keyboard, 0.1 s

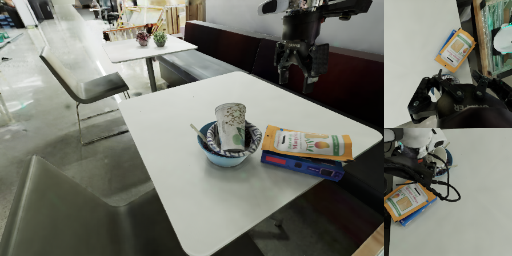R 252 209 437, 12 98 -14, 18 -16 -97, 89. Camera 422, -2 60 80, 100 4 0

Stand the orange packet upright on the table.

> a2 f11 s13 k1 q6 j1
